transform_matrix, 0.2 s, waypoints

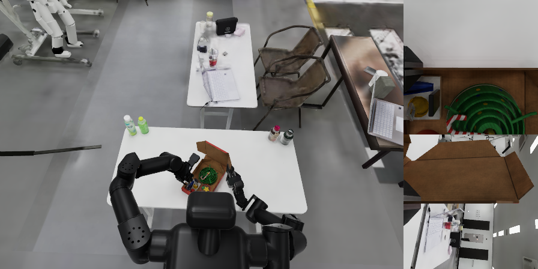R 492 -133 126, 95 30 8, 30 -95 9, 3. L 429 112 46, 15 -8 -99, -51 -86 -1, 3. Camera -103 28 1376, 55 1 -84, 3 -100 1
right matrix: -0.103 0.297 0.949 0.492 0.060 -0.951 0.304 -0.133 0.993 0.089 0.080 0.126; gripper: 0.003
left matrix: 0.846 -0.511 0.150 0.429 -0.505 -0.859 -0.079 0.112 0.169 -0.009 -0.986 0.046; gripper: 0.003

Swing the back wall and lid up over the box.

right matrix: -0.111 0.296 0.949 0.488 0.068 -0.950 0.304 -0.130 0.991 0.098 0.086 0.128; gripper: 0.000
left matrix: 0.846 -0.511 0.149 0.429 -0.505 -0.859 -0.078 0.112 0.168 -0.010 -0.986 0.046; gripper: 0.000
